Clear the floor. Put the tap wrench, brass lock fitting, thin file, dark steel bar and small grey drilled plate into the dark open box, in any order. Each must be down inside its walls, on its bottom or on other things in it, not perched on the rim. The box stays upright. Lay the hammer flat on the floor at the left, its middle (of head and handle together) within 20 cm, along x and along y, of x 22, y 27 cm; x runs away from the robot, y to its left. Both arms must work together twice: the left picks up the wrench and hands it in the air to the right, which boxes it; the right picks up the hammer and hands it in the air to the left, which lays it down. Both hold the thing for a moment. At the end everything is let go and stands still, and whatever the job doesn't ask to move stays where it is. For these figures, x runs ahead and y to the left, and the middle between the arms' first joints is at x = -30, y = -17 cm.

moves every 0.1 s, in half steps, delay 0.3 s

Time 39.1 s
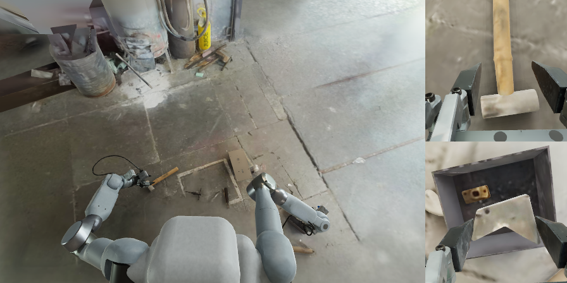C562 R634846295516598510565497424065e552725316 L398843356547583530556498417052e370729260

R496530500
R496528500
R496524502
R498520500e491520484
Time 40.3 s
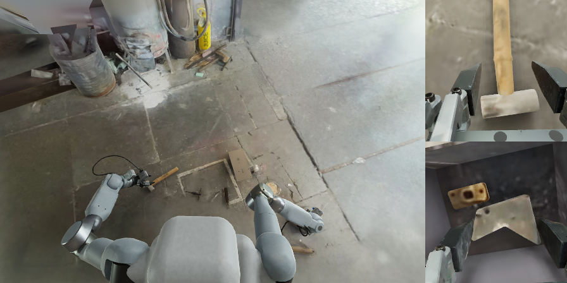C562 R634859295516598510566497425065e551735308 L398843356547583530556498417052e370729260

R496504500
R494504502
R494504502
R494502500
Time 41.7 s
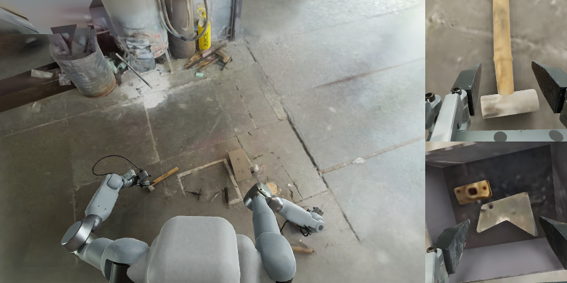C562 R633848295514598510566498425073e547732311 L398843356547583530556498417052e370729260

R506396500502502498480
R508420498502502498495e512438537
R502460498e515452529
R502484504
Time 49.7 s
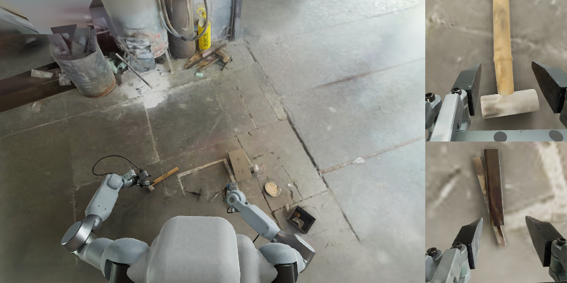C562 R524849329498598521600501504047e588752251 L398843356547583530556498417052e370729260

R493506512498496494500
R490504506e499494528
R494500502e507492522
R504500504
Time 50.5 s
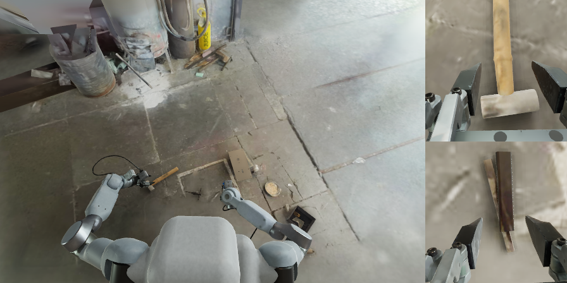C562 R521851331501598519600497506047e587751261 L398843356547583530556498417052e370729260

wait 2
R502514502
R502528504
R504542504e503490530
R500546504e504488540
R508534504
R506522500
R498512500e507488526
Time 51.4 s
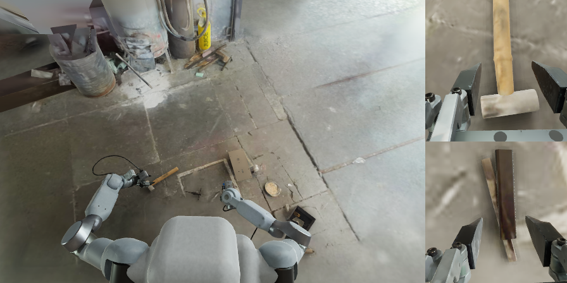C562 R521857332501598519600498506047e587750264 L398843356547583530556498417052e370729260

R494506500e509482532
R502500502500498500461
R504500500500498500461
R500500498500498500472
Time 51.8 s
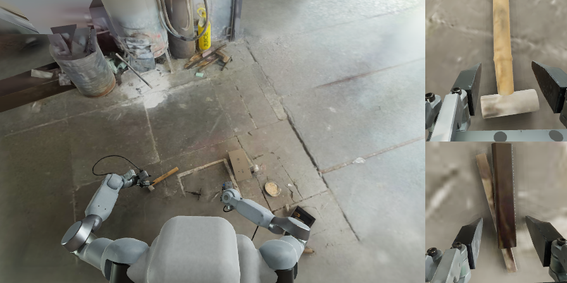C562 R522860332501598519600498506042e588748268 L398843356547583530556498417052e370729260

R500500498500500500490
R498500498500500500490
R500500500500500500490
R498476500
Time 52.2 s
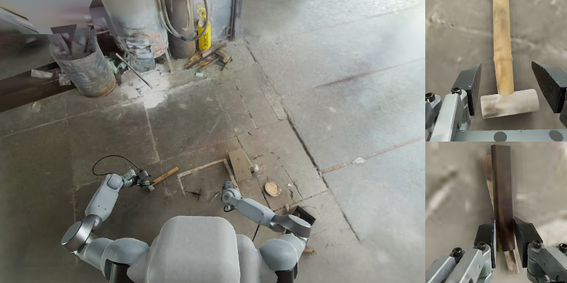C562 R522861332501598519600498507019e589747270 L398843356547583530556498417052e370729260

R498450500
R496434504
R494432506e529472519
R494456506e521476521
R496480510
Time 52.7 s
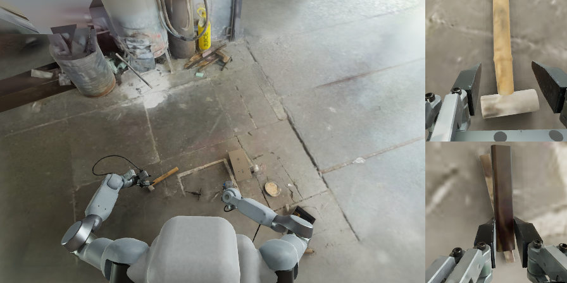C562 R523854331502598518600497506019e591745270 L398843356547583530556498417052e370729260

R496496502
hold
hold
hold
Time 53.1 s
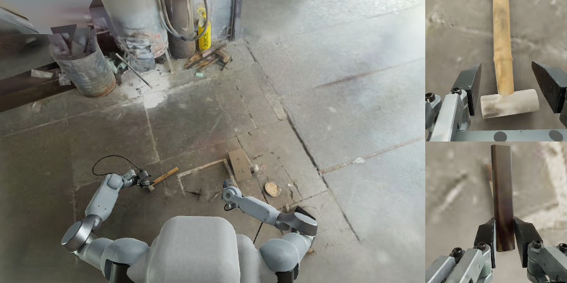C562 R522848332501598519600497506019e595742271 L398843356547583530556498417052e370729260

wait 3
R514488495
R530478491
R561458481500498500490
R579440472e581428484
R589432470500496500490e589412482
R585432472502494500490
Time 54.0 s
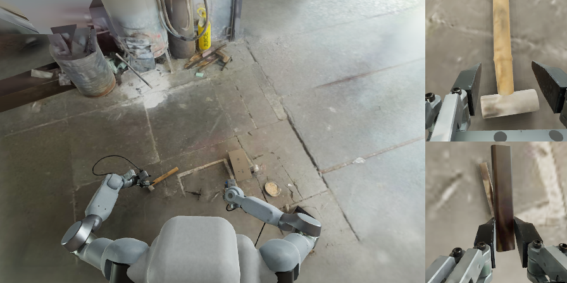C562 R531842329501598518600498507019e603735269 L398843356547583530556498417052e370729260

R577456472
R569478473500496500490
R567488473
R543492484e526456491
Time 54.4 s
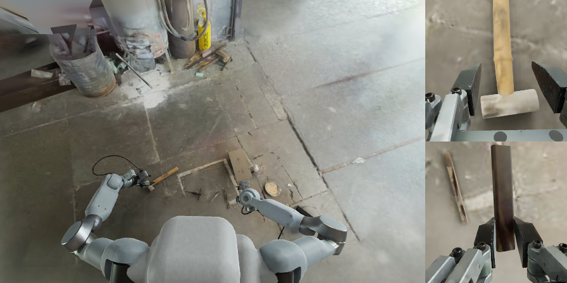C562 R548832323501598519600497509019e616721264 L398843356547583530556498417052e370729260

R543500482498498500490e522456493
R551504480
R579506474
R555506481500498498490
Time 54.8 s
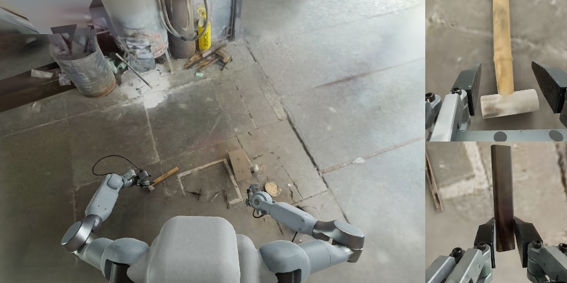C562 R555830320499598519599499511019e622712259 L398843356547583530556498417052e370729260

R553508479
R561508477
R581508472
R557508479500500498490
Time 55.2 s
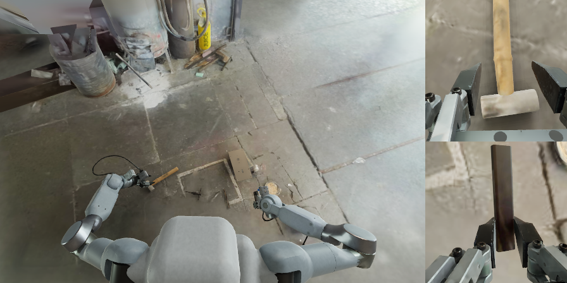C562 R568831316499598519599498513019e627703255 L398843356547583530556498417052e370729260

R553508479500498498490
R561508475
R583508470498498498490
R559506477
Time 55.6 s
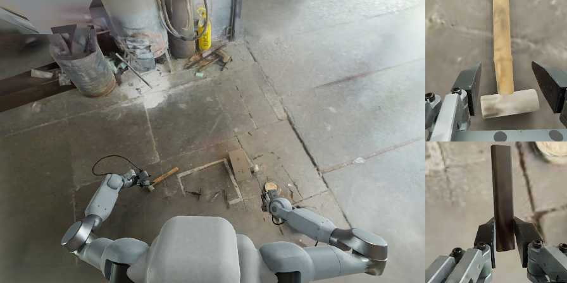C562 R579832313499598520599498514019e629696251 L398843356547583530556498417052e370729260

R555506479
R561508477
R583510470498498498490
R559508477
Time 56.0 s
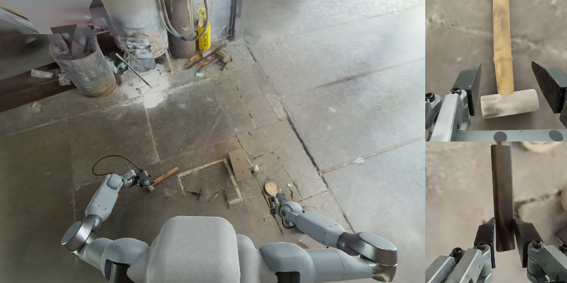C562 R588833309498598519599499515019e630691248 L398843356547583530556498417052e370729260

R557506479
R563506477
R585508470500500496490
R561506477
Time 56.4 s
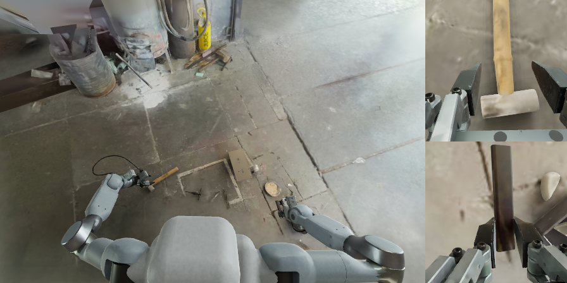C562 R599834306498598519599499517019e631686245 L398843356547583530556498417052e370729260

R557506477498498498490
R563506477
R585506472
R561506477
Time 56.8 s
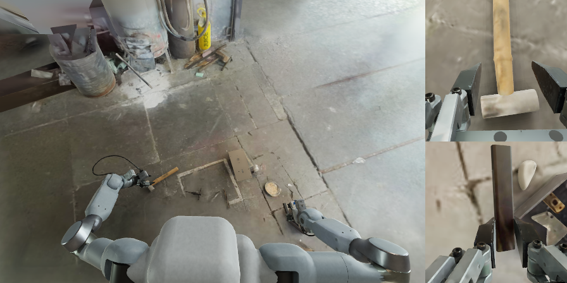C562 R611835302498598519598499518019e631683244 L398843356547583530556498417052e370729260

R557506477
R563508475500498500490
R565506475
R561508477
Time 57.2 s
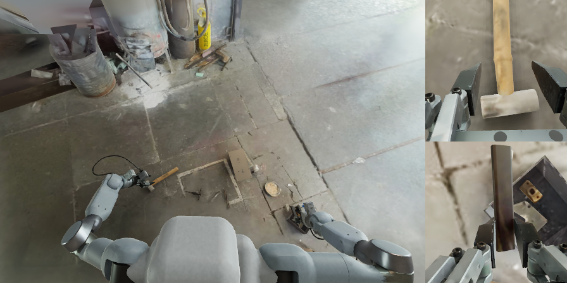C562 R622836298498598519598499518019e632681243 L398843356547583530556498417052e370729260

R553510479
R549526482
R533540484
R514554491
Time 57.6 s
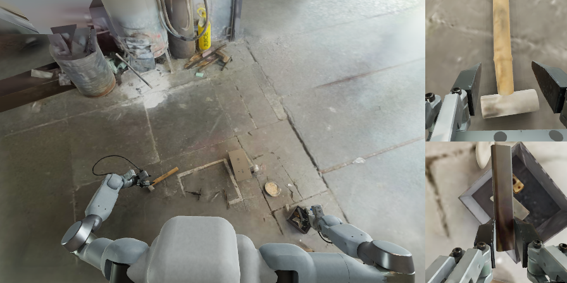C562 R635838294498598519598498519019e631682243 L398843356547583530556498417052e370729260

R510554492
R506538494
R508530494
R508530496
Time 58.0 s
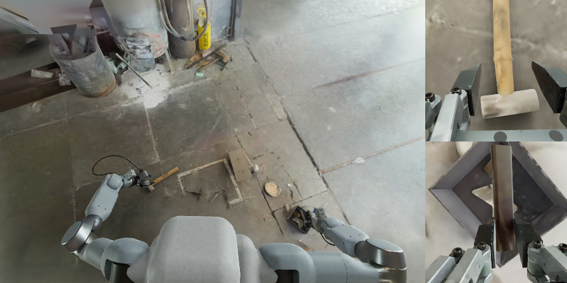C562 R637846293498598519598498519019e631688245 L398843356547583530556498417052e370729260

R504530494
R504524494
R506518496e496520494
R504516496e496518492
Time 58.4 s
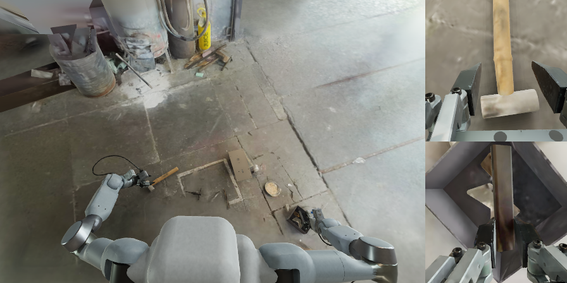C562 R637852293498598519598498518019e630693246 L398843356547583530556498417052e370729260

R504514498
R504516496
R504512498
R502508498
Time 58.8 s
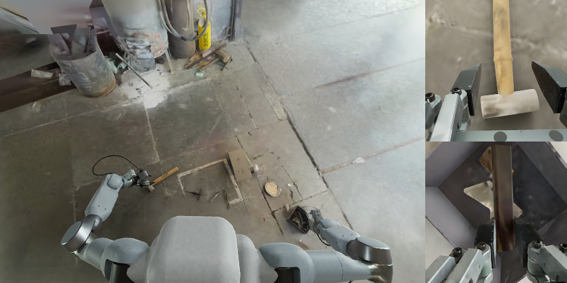C562 R637855293499598519598498519019e629697246 L398843356547583530556498417052e370729260

R504504498
R502504498500500500514
R502502498500500500509
R502502498498500500507
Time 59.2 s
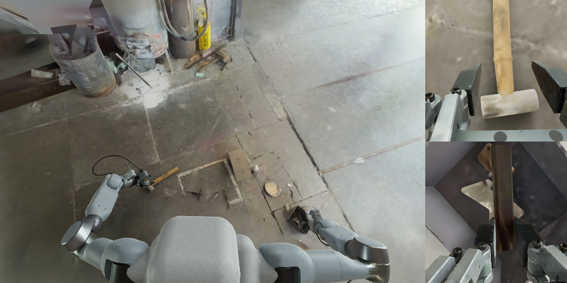C562 R637857293499598519598498518020e629698247 L398843356547583530556498417052e370729260

R502502496
hold
hold
hold
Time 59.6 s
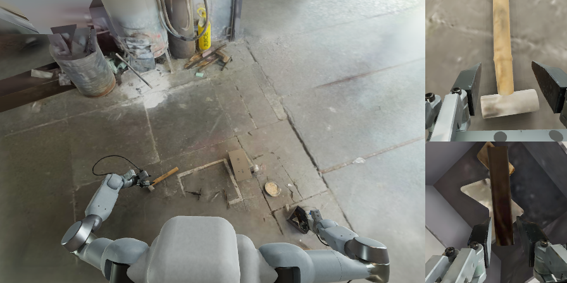C562 R637857292499598518598498518028e629699247 L398843356547583530556498417052e370729260

hold
R500484500 L508494500500502498489
R500468500 L514490497500504498489
R498444502 L518488497502506498492
R492430504 L520488495502508500500
R490436506 L518492493500506500500
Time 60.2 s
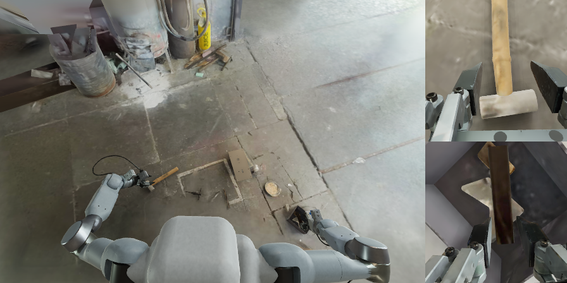C562 R637854292499598518598498519028e629695246 L399842356548583529555498416044e370728260

R474442511 L524492491500508498500
R459440514 L530492489500512498500
R455442516 L532492491500512498500
R443456521502498502507 L534492492500512498500
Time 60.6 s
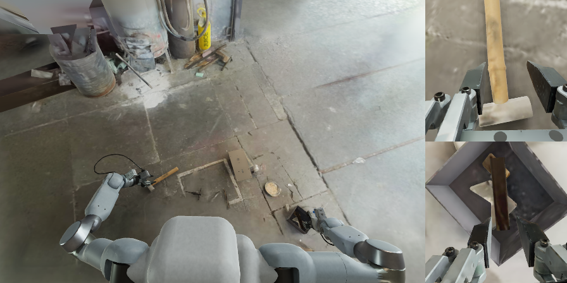C562 R635841293499598518598497518028e631684243 L403840355550582527550498413042e369728260

R433470523502498500507 L536496492500512498500
R427474523500498502506 L538498492500512498500
R425486524 L544500492502514498500
R429498527502498500500 L544502490502514498500
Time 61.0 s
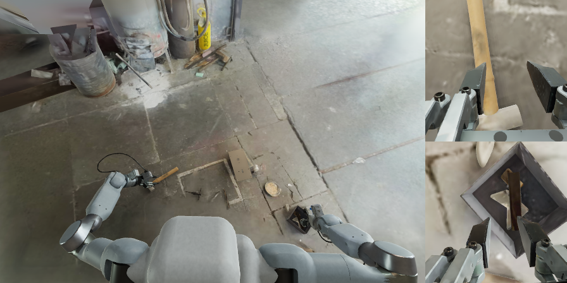C562 R626833296500598518598497519033e632679242 L408839353552582523544497410042e369728261

R421506526 L545504488500514498500
R447502515 L530502495500508498500
R449502516 L530502497500508498500
R443508521 L534506492500510498500
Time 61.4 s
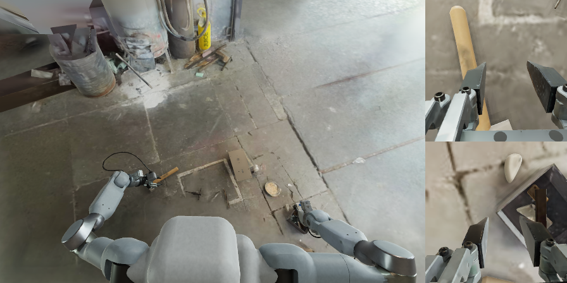C562 R613833300500598518598497520035e632681243 L415839351555581518535497406042e370729262

R419510526500496502500 L544508490500512498500
R447506519 L530506493500508498500
R451504518 L530504495502510498500
R443508521 L534506492502512498500
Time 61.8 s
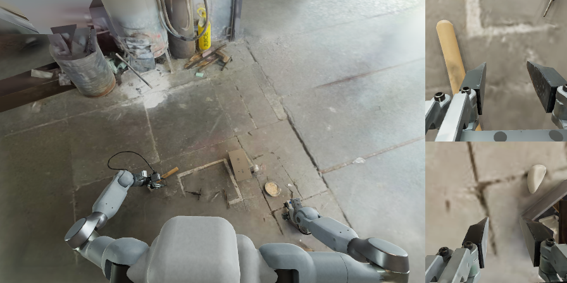C562 R600834304499598518598497521035e631687245 L422840349557581514529497404042e372730263

R421510526e490552506 L541510488500512498500
R447504517e492536500 L528508493498508498500
R449506514 L528506493500508498500
R443510515 L532508493500510498500
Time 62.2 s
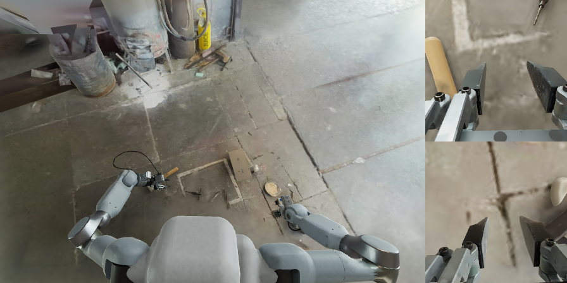C562 R591836308500598518598496521035e630693247 L428841348559580511522497402042e374732265

R421512522 L541510488500514498500
R449504516 L528506495500508498500
R451504518500498502500 L524508495500508500500
R445508521 L532510493500510500500
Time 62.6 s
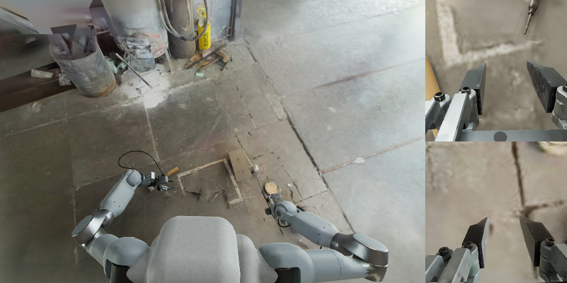C562 R580838311499598518598497521035e628702249 L434843346561579506514497401042e376734267

R425510528 L544508490500512498500
R453506518e487524529 L528506493500508498500
R455506518502498500500e486520533 L524508493500508498500
R449510518 L530510493500512498500
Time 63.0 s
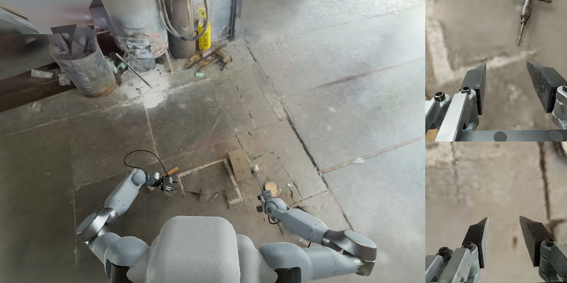C562 R566840316498598518598498522035e624711253 L440844345562579502507497400042e379736269

R427512521 L542512490500514498500
R455508514 L528508495500508498500
R459508514 L524508493500506498500
R449510518500498498500e474524545 L526510493500510500500
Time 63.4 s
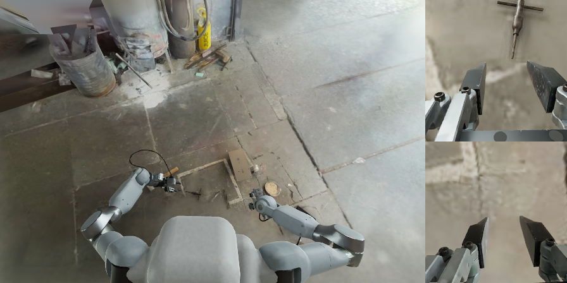C562 R557841319498598519597497523035e620717258 L446846343562578498500497400042e381737271

R425512524e465530556 L538512490500512498500
R457506518 L526506495500508498500
R459508514 L520508493500506500500
R449514518 L526510493500508500500
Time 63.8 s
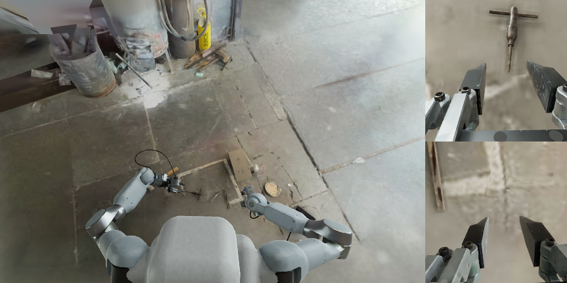C562 R544843323498598519597498524035e614725265 L452847342563577494493497400042e385739274

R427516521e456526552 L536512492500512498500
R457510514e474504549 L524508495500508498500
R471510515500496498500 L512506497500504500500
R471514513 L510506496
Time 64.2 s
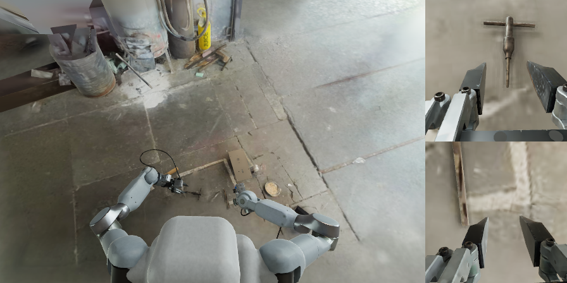C562 R534845326498598519597498523035e608729271 L456849340563577490488497401042e387740275

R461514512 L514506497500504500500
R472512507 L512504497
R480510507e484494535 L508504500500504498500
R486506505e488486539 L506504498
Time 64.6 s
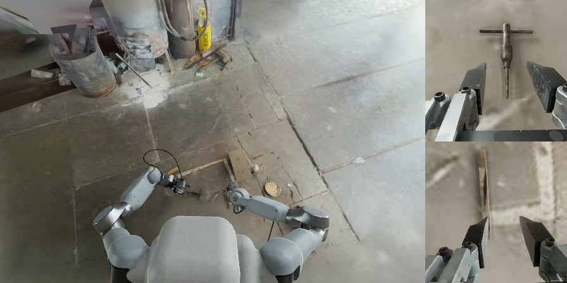C562 R526848329498598519597498525035e602732279 L459850340563577489485497401042e389741277

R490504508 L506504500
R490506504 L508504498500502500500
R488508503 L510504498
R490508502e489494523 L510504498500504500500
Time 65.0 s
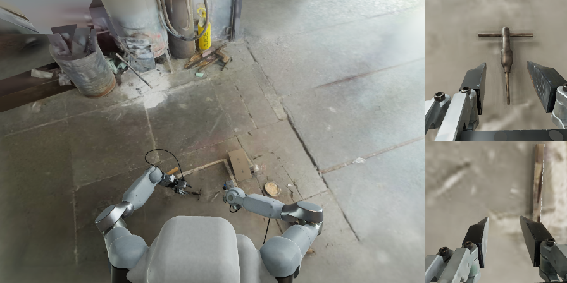C562 R523849330498598519597497525035e599732283 L460850340564576488484498401042e391742278

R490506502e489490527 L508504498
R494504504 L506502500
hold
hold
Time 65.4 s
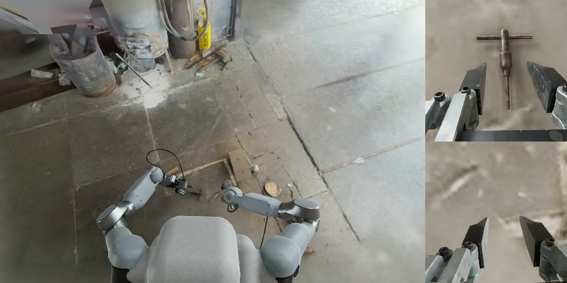C562 R520850331498598519597497525035e597732286 L461851339563576487482498402042e391742278

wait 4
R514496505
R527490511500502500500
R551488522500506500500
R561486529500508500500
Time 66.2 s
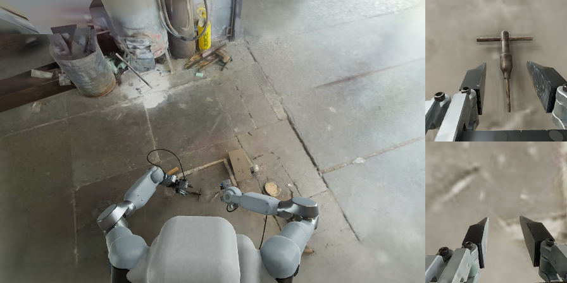C562 R520850332498598519597498525035e597731287 L461851339563576486482498402042e392742279

R557486529500506500500e528466503
R547494526500504500500e520470507
R545502522502504500500
R545506516
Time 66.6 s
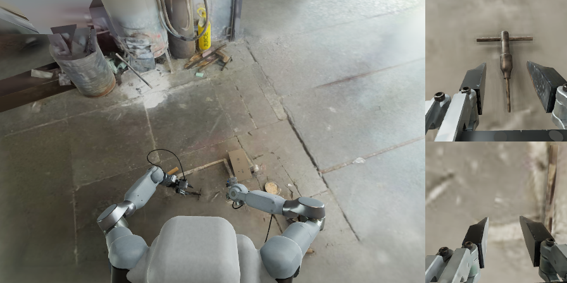C562 R531848336498598518598498521035e602727286 L461851339563576486482498402042e392742279

R537506512500504498500
R527504511
R518504509e503484514
R518504507e503482516
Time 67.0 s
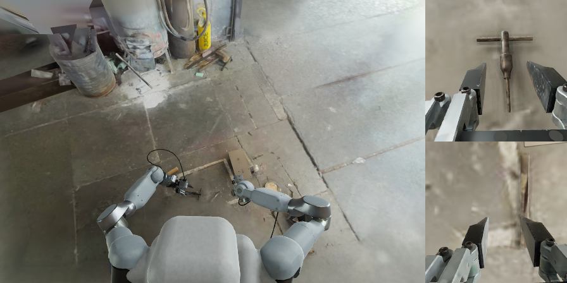C562 R538849339499598519598498518035e604723287 L461851339563576486482498402042e392742279

R520504507500502498500
R518506505
R518506505
R518506505
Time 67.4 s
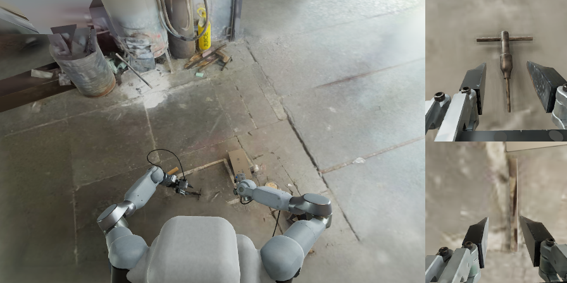C562 R541849341499598519598498518035e605721288 L461851339563576486482498402042e392742279

R512504503
R508502502e500488510
R504500500e500490510
R504498502
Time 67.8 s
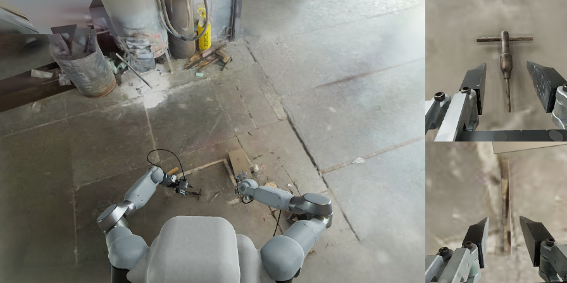C562 R543850342499598519599498517035e605720289 L461851339563576486482498402042e392742279

hold
hold
hold
R500516500 L506514498
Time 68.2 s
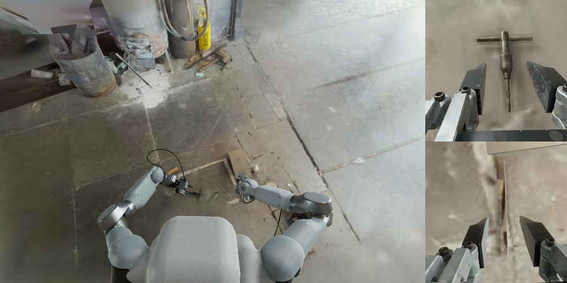C562 R544850342499598519599497517035e604720290 L461851339563576486482498402042e393743279

R500530502500502500500 L510528496
R500544502 L512540493
R502550502 L510546494
R504538500 L504536498
R504524498 L500524500
R502512498 L496510504
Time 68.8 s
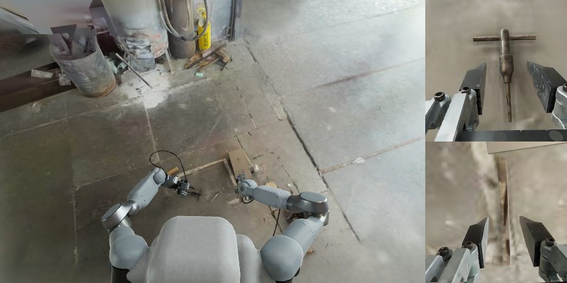C562 R543858343499598519599498516035e602723291 L464859338563576486481498402042e397745280

R500508498 L498504502
R500504498500500500465 L498502500502498500464
R500502498500500500465 L500502500502498500464
R500502498500500500476 L500500498500500500474
